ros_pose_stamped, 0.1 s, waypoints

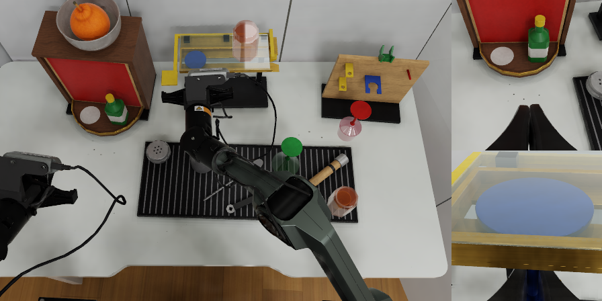R 555 33 156, 96 7 -29, 7 -100 1, 7. L 275 302 259, 81 -11 -58, -14 -99 -1, 0. Camera -2 -38 1001, 39 0 -92, 0 -100 0
right_pose: {position: {x: 0.5548, y: 0.0327, z: 0.1560}, orientation: {x: -0.802, y: -0.031, z: -0.597, w: 0.019}}
right_gripper: {position: 0.0068}
left_pose: {position: {x: 0.2748, y: 0.3017, z: 0.2594}, orientation: {x: 0.886, y: -0.063, z: 0.458, w: 0.028}}
left_gripper: {position: 0.0000}

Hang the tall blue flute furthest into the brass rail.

right_pose: {position: {x: 0.5556, y: 0.0283, z: 0.1532}, orientation: {x: -0.803, y: -0.030, z: -0.595, w: 0.022}}
right_gripper: {position: 0.0000}
left_pose: {position: {x: 0.2746, y: 0.3016, z: 0.2588}, orientation: {x: 0.886, y: -0.064, z: 0.457, w: 0.033}}
